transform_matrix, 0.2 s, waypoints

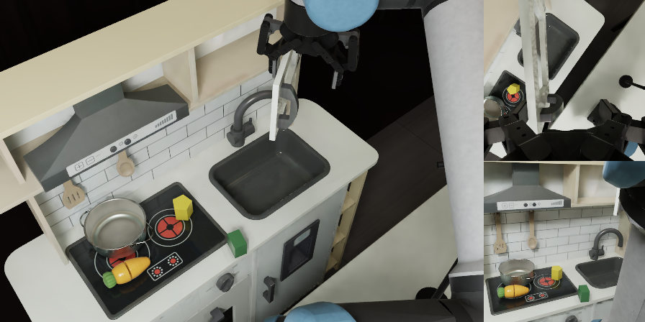R 329 -79 378, 3 -5 -100, -82 -58 1, 85. Camera -91 380 914, 50 -40 -77, -62 -78 0
matrix: 0.577 -0.817 0.029 0.329 -0.815 -0.577 -0.050 -0.079 0.058 0.005 -0.998 0.378; gripper: 0.085

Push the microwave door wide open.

matrix: 0.486 -0.873 0.040 0.309 -0.869 -0.488 -0.080 -0.094 0.090 0.005 -0.996 0.376
